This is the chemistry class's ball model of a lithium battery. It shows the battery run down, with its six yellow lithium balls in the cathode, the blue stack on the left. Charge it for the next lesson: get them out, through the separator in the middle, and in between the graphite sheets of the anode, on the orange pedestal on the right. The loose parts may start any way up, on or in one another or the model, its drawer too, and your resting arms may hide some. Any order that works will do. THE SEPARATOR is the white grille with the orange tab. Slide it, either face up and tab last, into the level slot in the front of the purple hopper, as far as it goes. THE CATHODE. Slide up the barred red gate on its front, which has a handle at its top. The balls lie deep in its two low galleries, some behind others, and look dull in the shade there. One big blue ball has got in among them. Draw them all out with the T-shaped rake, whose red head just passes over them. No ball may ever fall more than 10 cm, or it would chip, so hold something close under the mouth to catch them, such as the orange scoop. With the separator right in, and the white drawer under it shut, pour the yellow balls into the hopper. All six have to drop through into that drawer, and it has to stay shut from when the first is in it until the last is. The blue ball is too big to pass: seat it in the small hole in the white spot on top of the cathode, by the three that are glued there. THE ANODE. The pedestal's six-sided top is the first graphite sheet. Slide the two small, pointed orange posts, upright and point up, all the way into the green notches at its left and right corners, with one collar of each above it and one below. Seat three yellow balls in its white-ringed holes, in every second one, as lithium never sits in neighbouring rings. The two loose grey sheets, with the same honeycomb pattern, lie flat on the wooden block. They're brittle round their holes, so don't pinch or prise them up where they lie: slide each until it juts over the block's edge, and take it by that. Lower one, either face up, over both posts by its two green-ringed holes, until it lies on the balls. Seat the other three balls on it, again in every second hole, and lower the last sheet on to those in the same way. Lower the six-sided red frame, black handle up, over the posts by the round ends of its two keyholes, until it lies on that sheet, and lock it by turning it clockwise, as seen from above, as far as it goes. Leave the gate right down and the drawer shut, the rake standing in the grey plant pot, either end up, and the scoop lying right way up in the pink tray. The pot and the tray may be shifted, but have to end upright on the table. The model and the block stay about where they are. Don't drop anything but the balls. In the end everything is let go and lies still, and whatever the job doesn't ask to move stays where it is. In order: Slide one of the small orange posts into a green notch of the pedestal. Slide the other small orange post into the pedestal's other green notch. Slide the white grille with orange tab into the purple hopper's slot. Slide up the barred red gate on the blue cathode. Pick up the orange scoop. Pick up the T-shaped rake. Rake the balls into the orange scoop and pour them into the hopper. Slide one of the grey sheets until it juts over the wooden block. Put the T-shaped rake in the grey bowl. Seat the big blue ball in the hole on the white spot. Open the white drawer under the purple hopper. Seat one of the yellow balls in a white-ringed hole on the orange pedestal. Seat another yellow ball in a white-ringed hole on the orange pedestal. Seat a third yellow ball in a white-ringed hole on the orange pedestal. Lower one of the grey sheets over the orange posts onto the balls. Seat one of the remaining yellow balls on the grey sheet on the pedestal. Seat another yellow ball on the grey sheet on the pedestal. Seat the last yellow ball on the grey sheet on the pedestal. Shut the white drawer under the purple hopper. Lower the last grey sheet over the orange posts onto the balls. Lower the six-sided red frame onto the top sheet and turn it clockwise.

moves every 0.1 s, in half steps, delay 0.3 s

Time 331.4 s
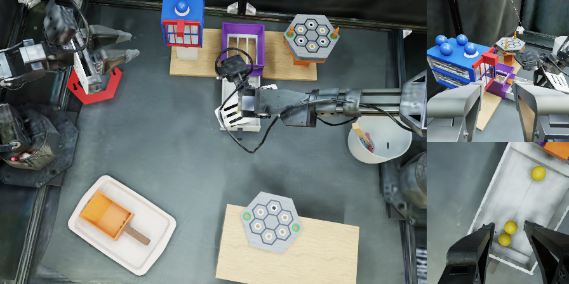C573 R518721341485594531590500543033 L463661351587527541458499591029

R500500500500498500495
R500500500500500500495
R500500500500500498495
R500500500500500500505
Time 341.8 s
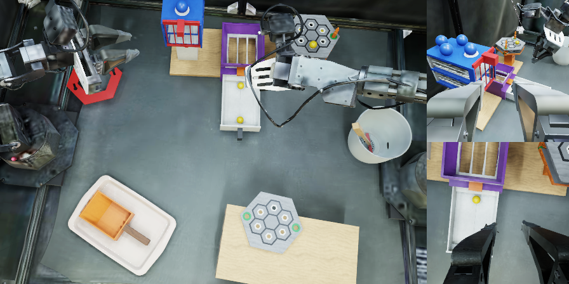C573 R534697350497590543600499509028 L463661351587527541458499591029

R457514463508510499500
R459514467506512501500
R461518469506512501500
R463512467506508500500
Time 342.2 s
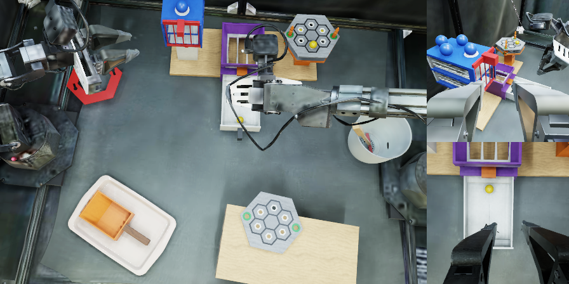C573 R526701343501589546600499500028 L463661351587527541458499591029

R472506476506504500500
R485508485
R492510495
R494510499
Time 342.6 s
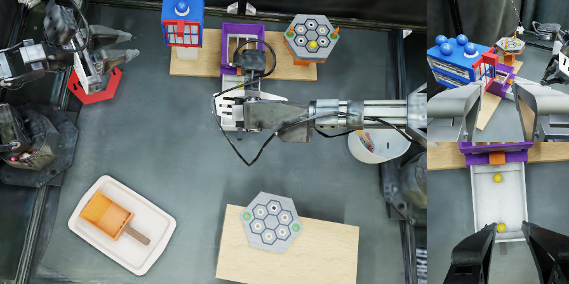C573 R520705338504588548600499492028 L463661351587527541458499591029

R496512496
R500512498
R502514498
R504516498
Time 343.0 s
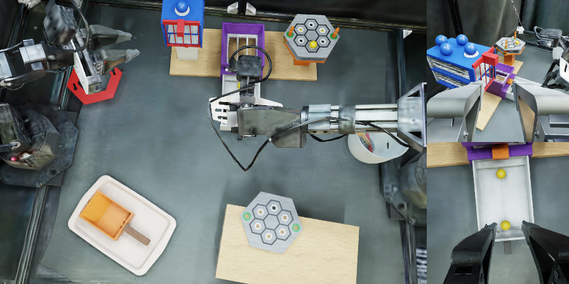C573 R519707338505587548600500491028 L463661351587527541458499591029

R502510498
R504502496
R504500496
R504498496
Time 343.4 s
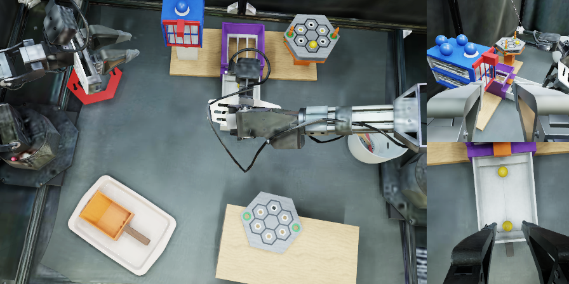C573 R518710338504587549600500491028 L463661351587527541458499591029

R502496496
R502496496
R504498496
R502496500
R500496500
R498494498
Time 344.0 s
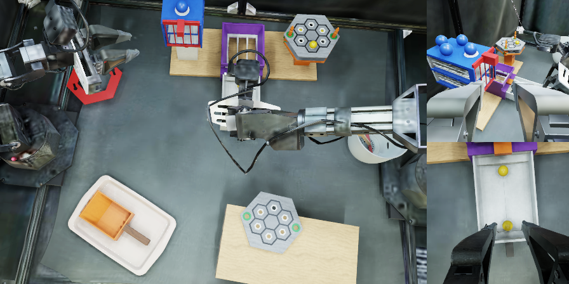C573 R518711337504587549600500492028 L463661351587527541458499591029

R500496500
R500496500
hold
R500496500
R500496500
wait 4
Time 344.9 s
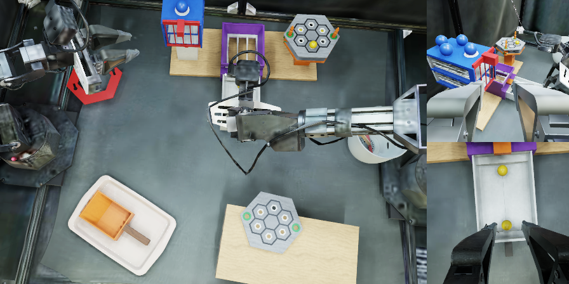C573 R519710337504587549600500492028 L463661351587527541458499591029

R500516500
R498530500
R498526500
R500534502
R500538500
R500540500
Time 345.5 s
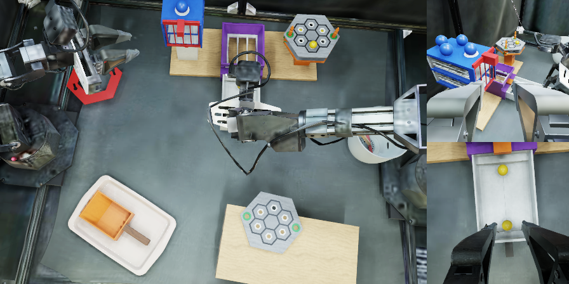C573 R519711337503587549600501492028 L463661351587527541458499591029

R502534500
R502522502
R502518500
R504516500
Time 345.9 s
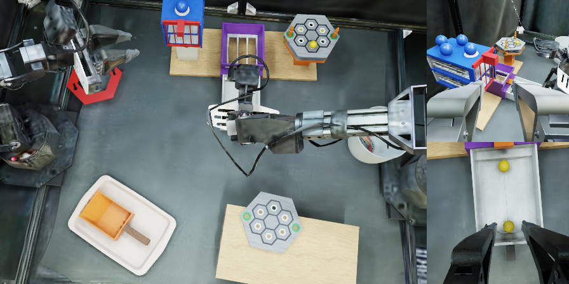C573 R518715337503587549600501492028 L463661351587527541458499591029

R502516500
R502508500
R500504500
R500510500
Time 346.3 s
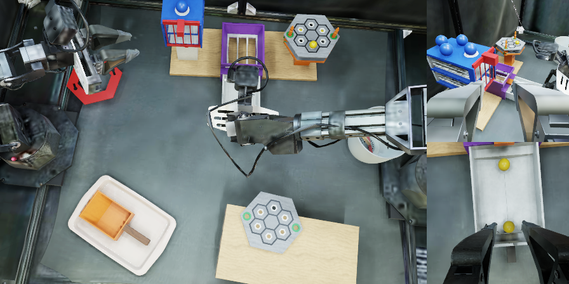C573 R518717337504587549600500492028 L463661351587527541458499591029

R502514500
R500514500
R500512498
R500514500
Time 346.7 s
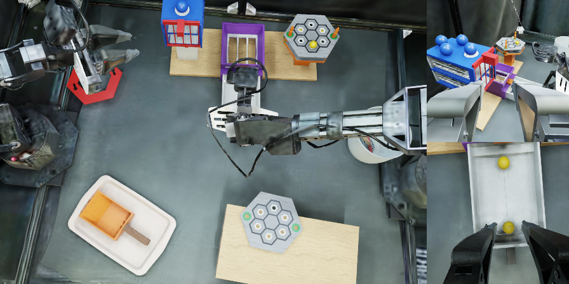C573 R519718337504587549600500492028 L463661351587527541458499591029

R500512500
R502508500
hold
R500500500498502500484
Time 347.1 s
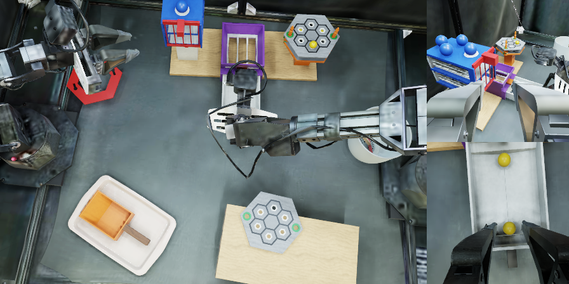C573 R519720337504587549600500492028 L463661351587527541458499591029

R500500500500502500484
R498500500500500500490
R500500500500500500495
R500500500500500500495
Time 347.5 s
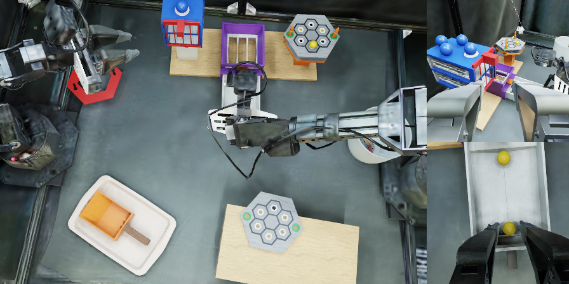C573 R519721337504587549600500492017 L463661351587527541458499591029

R500500500500500500495
R498498500500500500505
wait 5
R500478500
R500458500
R500432506
R501410510500502506500
R515396531497506506500
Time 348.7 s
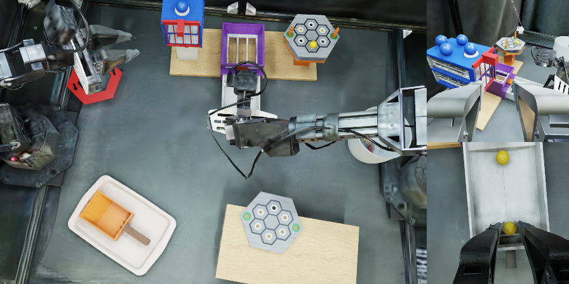C573 R519721337506587549600498492017 L463661351587527541458499591029

R528390550495510506500
R544388569493514507500
R546386574493514507500
R546386572495514506500
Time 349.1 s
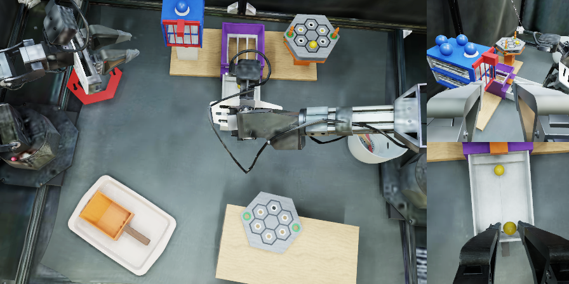C573 R521706340506588547600498491017 L463661351587527541458499591029

R548390568495514506500
R555400578495514506500
R559412585493514507500
R559444585495514506500
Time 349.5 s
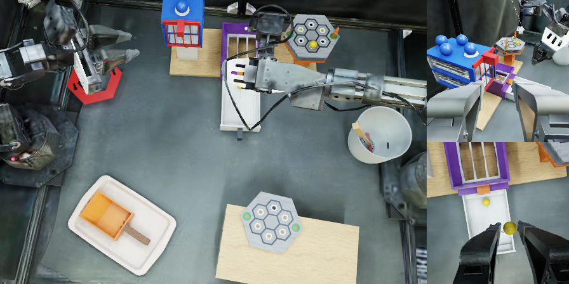C573 R530689352509590542599498483017 L463661351587527541458499591029

R557470580497512506500
R550486572497510506500
R546498568497508506500
R546508566497508506500
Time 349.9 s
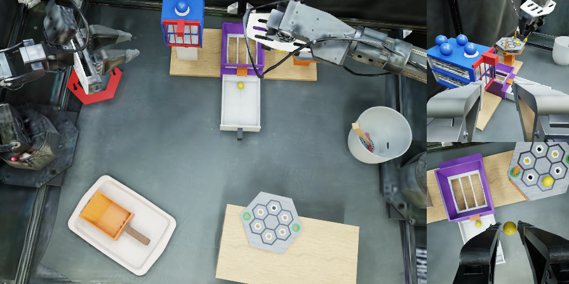C573 R540680366512592537597498475017 L463661351587527541458499591029

R546518566499510506500
R532514544498506502500
R527522536498504500500
R525528532496504500500
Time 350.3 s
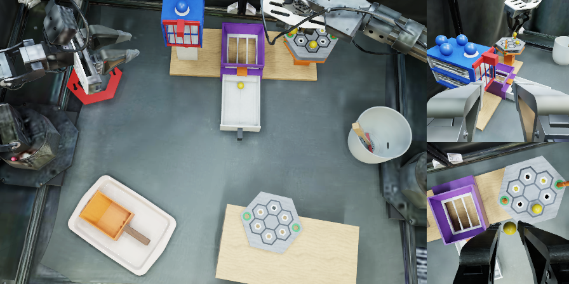C573 R546681376511593534596500471017 L463661351587527541458499591029

R525530532
R529526532498506500500
R520520522
R511522511
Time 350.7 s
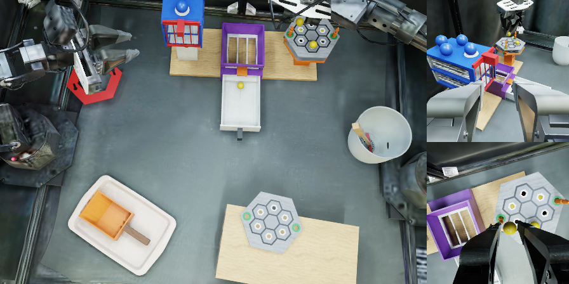C573 R551685383511594533595500468017 L463661351587527541458499591029

R506526503
R506524501
R506522503
R504522504
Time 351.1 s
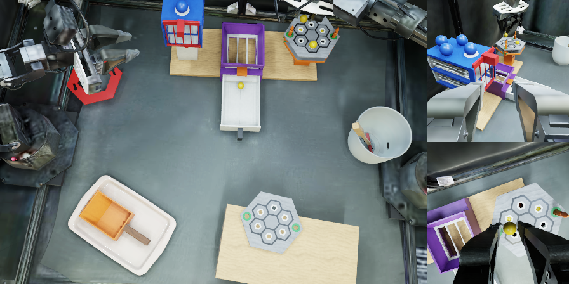C573 R553687386511594532594501467017 L463661351587527541458499591029

R504524504
R506520501
R506514501
R506506503
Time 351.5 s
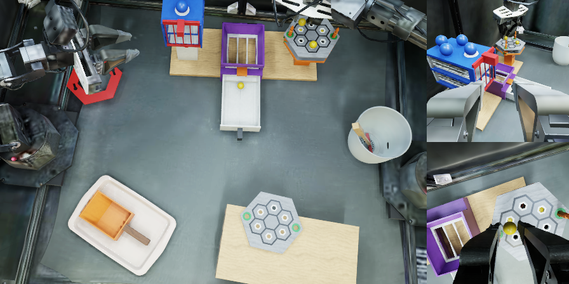C573 R553691386511594532595500468017 L463661351587527541458499591029

R506506503
R506504503
R508506503
R506502503
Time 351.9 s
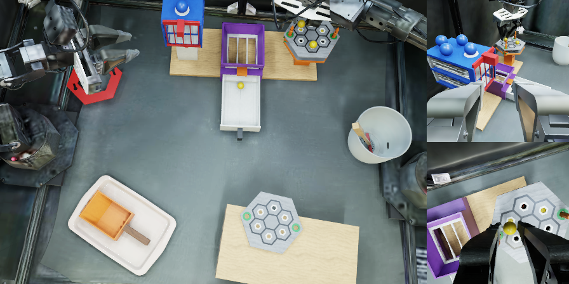C573 R553692386511594532595500468017 L463661351587527541458499591029

hold
hold
hold
hold
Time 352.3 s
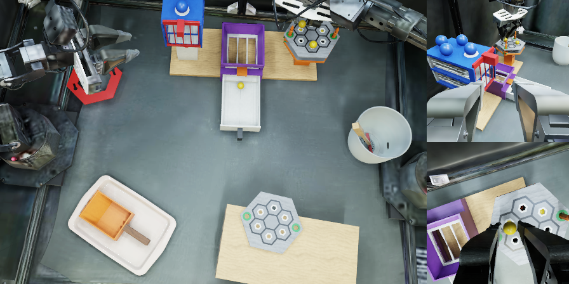C573 R554692386511594532594500467017 L463661351587527541458499591029

R500506500
R500510500
R502516500
R502516500
R500514500
R500514500498500500500
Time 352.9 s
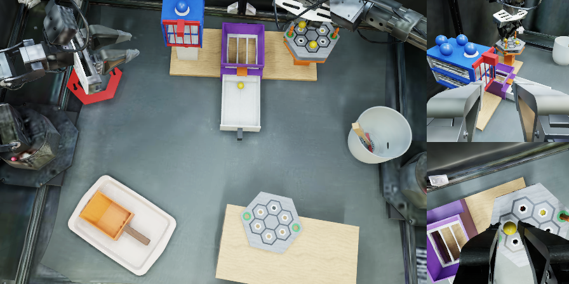C573 R554693386511594532594500467017 L463661351587527541458499591029

R500514498
R500508498
R500506498
R500506498
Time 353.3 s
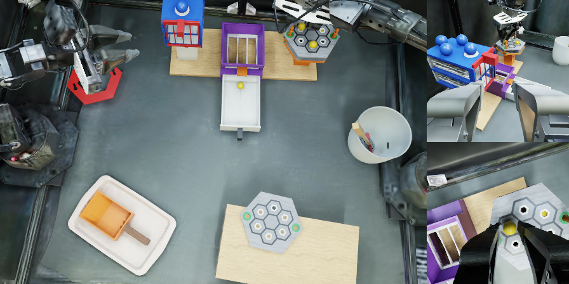C573 R554695386511594532594501467017 L463661351587527541458499591029

R498504500
hold
R498504498
hold
R498500498500500498514
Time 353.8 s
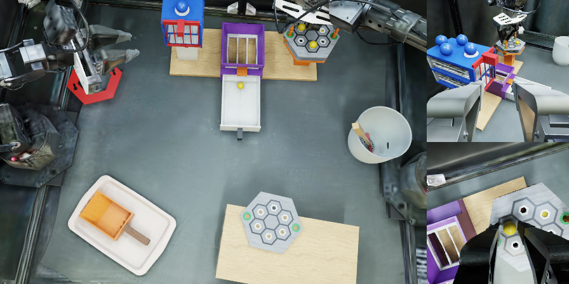C573 R554696386511594532594500467017 L463661351587527541458499591029

R500502500500500500511
R498498500500500500506
hold
hold
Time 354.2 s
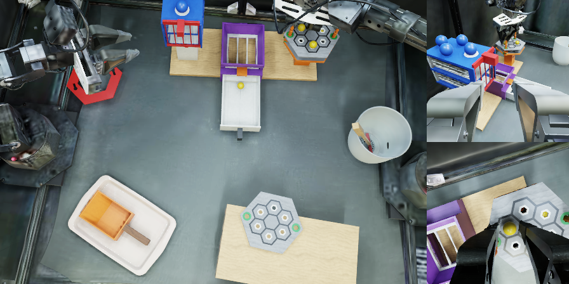C573 R554696386512594531594500467028 L463661351587527541458499591029

R498496502
R498496502
R498496502
hold
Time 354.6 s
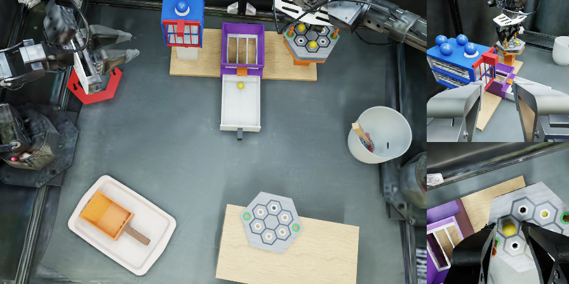C573 R554696386512594531594499466028 L463661351587527541458499591029

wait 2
R500480500
R500466498
R498440498
R496424498
R474438480499492506500
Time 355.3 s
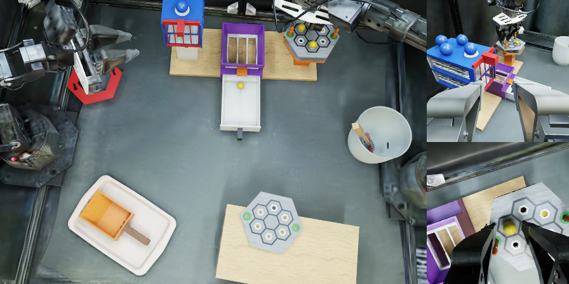C573 R554695386512594531594499466028 L463661351587527541458499591029

R451458460495486510500
R444474458493484511500
R440486453491484509500
R438498451489484507500
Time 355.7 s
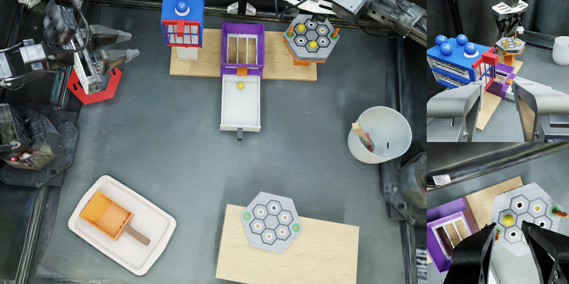C573 R552687385511595529594499467028 L463661351587527541458499591029

R434510449489482507500
R434522449486482505500
R433534447484484503500
R438538451482486503500
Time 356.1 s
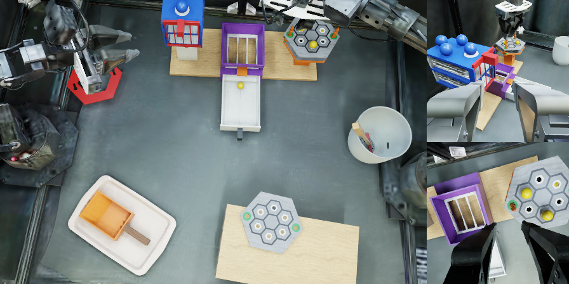C573 R541685376503597523597503476028 L463661351587527541458499591029

R442546453482486501500
R444548454482486499500
R446550456482486499500
R453552462484488499500
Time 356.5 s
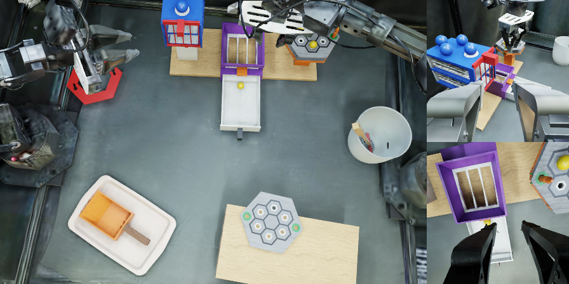C573 R532691369500599515598502483028 L463661351587527541458499591029

R459548467486490501500
R468540473490492501500
R472528478492494503500
R478520482494496502500
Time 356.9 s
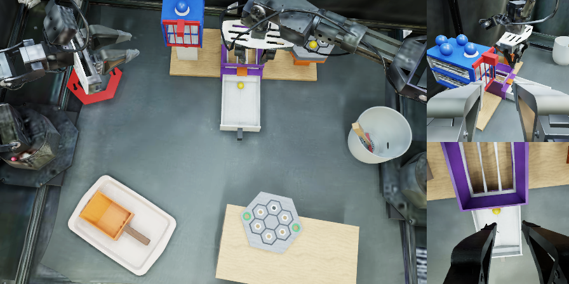C573 R523702362501600503599500489028 L463661351587527541458499591029

R487516487
R491514493
R494514495
R497518492
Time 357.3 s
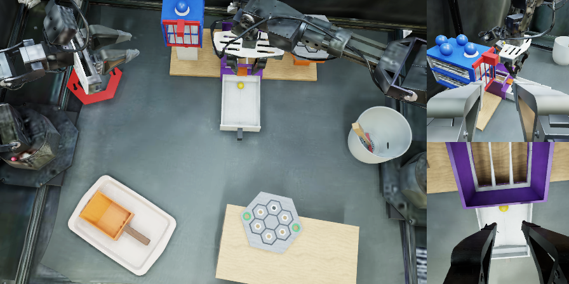C573 R520706360501600500600499491028 L463661351587527541458499591029

R499520490
R501520490
R501518490
R501512488
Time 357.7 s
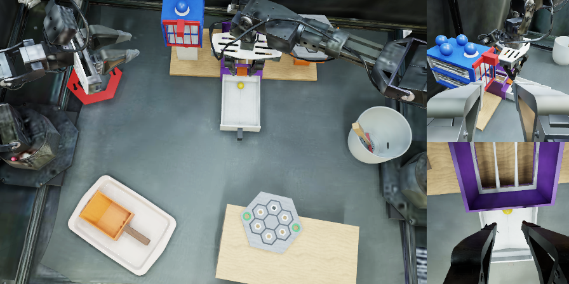C573 R519709361499600500600501491028 L463661351587527541458499591029

R501508490
R499502490
R499502490
R501504490
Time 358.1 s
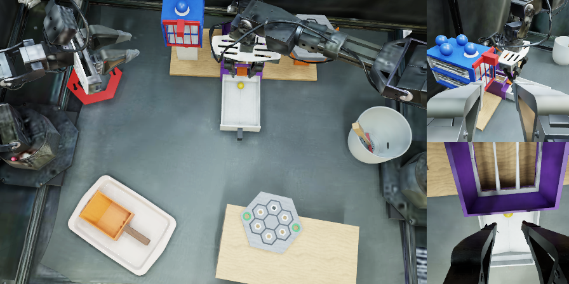C573 R519711360499600500600501491028 L463661351587527541458499591029

R501502490
R501502492
R500500496
hold
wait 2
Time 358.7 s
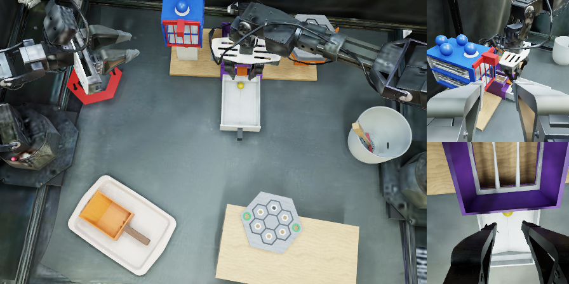C573 R519712359500600499600500491028 L463661351587527541458499591029

R500496500
R500496500
R498498500514500499500
R498500502526498498500
R496500500536498497500
R498500500540498497500
R498498504542500499500
R501500508542500497500
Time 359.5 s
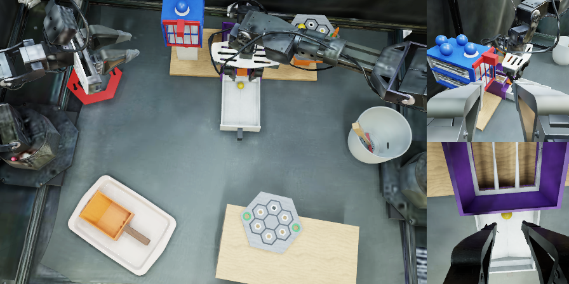C573 R519713359502600508600499492028 L463661351587527541458499591029

R503500508542500497500
R503502508542498497500
R501510508530498498500
R501516508518498499500
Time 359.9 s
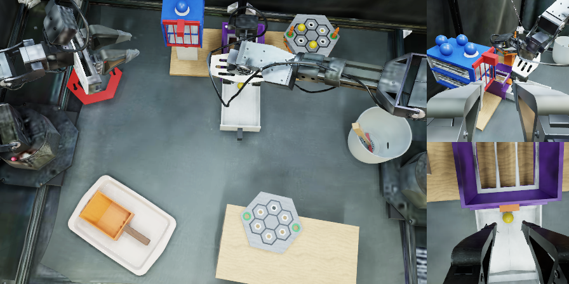C573 R519714359504594534600499492028 L463661351587527541458499591029

R503520508508500499500
R504520506
R504514506
R504514504
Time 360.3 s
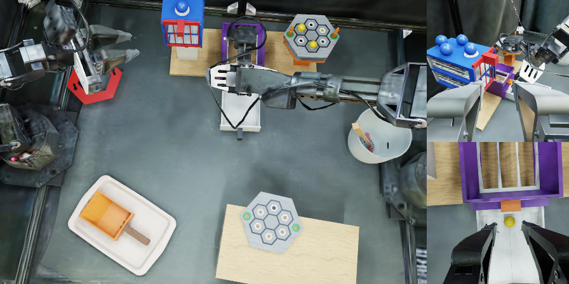C573 R519715359503589546600500494028 L463661351587527541458499591029

R504514504
R504512504
R504514504
R504508504
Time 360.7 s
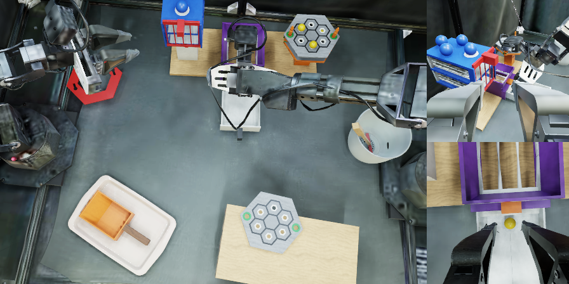C573 R519716359503588547600500494028 L463661351587527541458499591029

R502510502
R500512502
R502512502
R500514502
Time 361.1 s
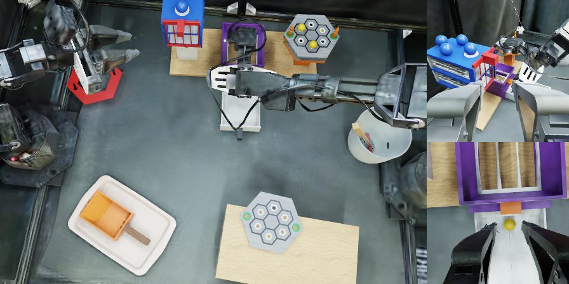C573 R519717360504588547600499493028 L463661351587527541458499591029

R500516502
R502514504
R500508502
R502504502
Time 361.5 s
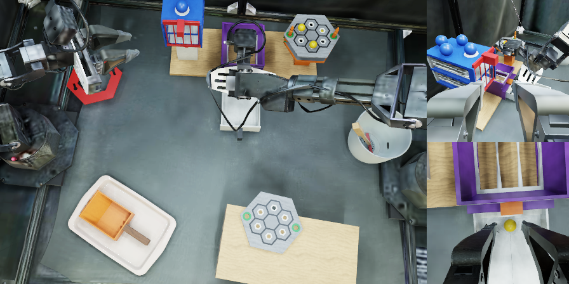C573 R519719360504588547600499493028 L463661351587527541458499591029

R504502502500500500484
R504504500500500500484
R502502502500500500491
R502500500500502500495
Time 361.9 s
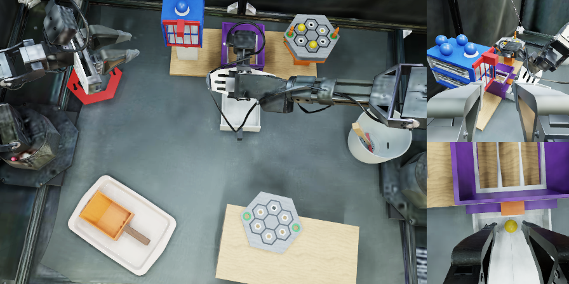C573 R519721360504588547600499493024 L463661351587527541458499591029

R500500502500502500495
R500500500500500500495
R500500500500500500505
hold
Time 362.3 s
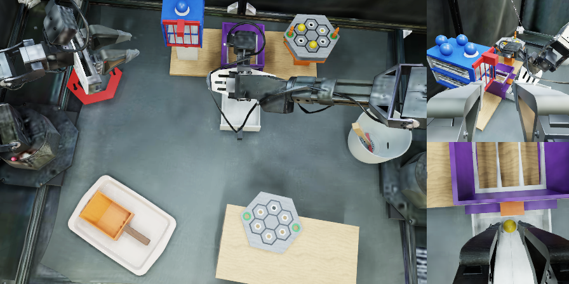C573 R519721360504588547600499493017 L463661351587527541458499591029

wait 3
R500476500
R500456498
R502426502498498500500
R501400508498496504500
R522386520495492506500
R543378535491488507500
